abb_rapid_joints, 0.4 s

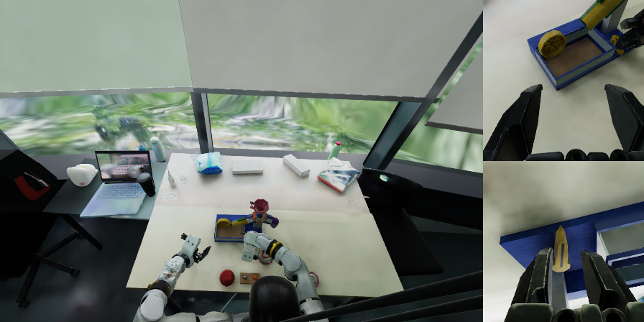R joints -92 -6 88 53 -29 -21 54, 378 44 41, 43 5 -90, 16 98 13, 22. L joints -26 120 -55 -19 -96 -14 -23, 287 233 161, 76 -43 -50, -50 -87 -1, 49. Camera -73 66 1016, 70 4 -71, 6 -100 0
T_ROB_R: MoveAbsJ [-91.7,-6.4,88.5,52.8,-28.6,-20.8,54.3], vmax, fine, tool0;
T_ROB_R: g_MoveTo 21.7;
T_ROB_L: MoveAbsJ [-25.5,120.3,-55.1,-19.0,-96.4,-14.3,-22.7], vmax, fine, tool0;
T_ROB_L: g_MoveTo 49.1;

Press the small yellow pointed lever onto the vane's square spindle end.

T_ROB_R: MoveAbsJ [-90.7,-0.8,90.2,65.2,-30.5,-26.1,49.3], vmax, fine, tool0;
T_ROB_R: g_MoveTo 21.2;
T_ROB_L: g_MoveTo 49.9;
